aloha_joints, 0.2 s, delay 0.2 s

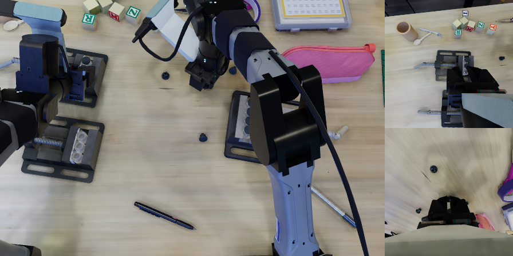R joints 19 134 109 -65 0 -37, 425 -97 12, 1 0 -100, 83 -55 1, 11. L joints -7 94 48 -1 1 1, 425 192 68, 67 -10 -73, -14 -99 0, 31. Camera 8 -2 859, 33 -7 -94, -1 -100 7
[-0.120, 1.640, 0.834, -0.015, 0.024, 0.015, 0.32, 0.332, 2.339, 1.897, -1.130, 0.002, -0.644, 0.11]

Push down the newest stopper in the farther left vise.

[-0.119, 1.658, 0.830, -0.055, 0.019, 0.010, 0.33, 0.320, 2.314, 1.983, -1.278, -0.121, -0.552, 0.00]
